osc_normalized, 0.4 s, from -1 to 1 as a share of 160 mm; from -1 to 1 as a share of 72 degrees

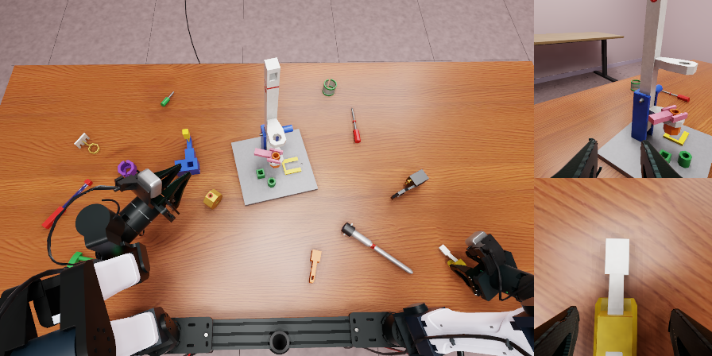R 140 -442 29, 46 27 -85, 55 -83 3, 53. L 319 205 188, 75 -66 -1, -66 -75 1, 27. Camera 58 35 795, 37 -1 -93, -2 -100 1

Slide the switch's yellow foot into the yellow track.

[-0.004, -0.007, 0.010, -0.002, -0.001, 0.000, -0.15, 0.000, -0.003, 0.005, 0.000, 0.000, 0.000, 0.42]
